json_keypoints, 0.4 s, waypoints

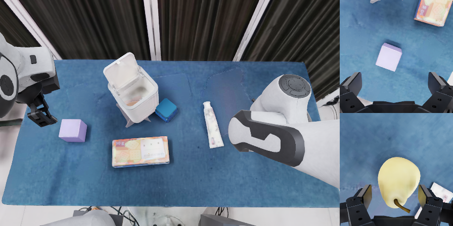R 387 -242 91, -1 -1 -100, -71 70 0, 61. L 328 355 302, 0 0 -100, -90 -44 0, 85. Camera 123 14 864, 36 3 -93, 10 -100 0
{"right": {"points": [387.3, -241.4, 211.0, 415.6, -270.8, 91.0, 357.6, -213.9, 90.9]}, "left": {"points": [327.9, 354.5, 422.4, 281.0, 331.7, 302.3, 375.3, 377.6, 302.5]}}

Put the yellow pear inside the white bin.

{"right": {"points": [390.0, -239.5, 203.9, 397.8, -247.4, 83.8, 380.7, -230.9, 84.0]}, "left": {"points": [328.2, 353.5, 421.8, 280.8, 331.4, 301.7, 375.1, 377.6, 301.9]}}
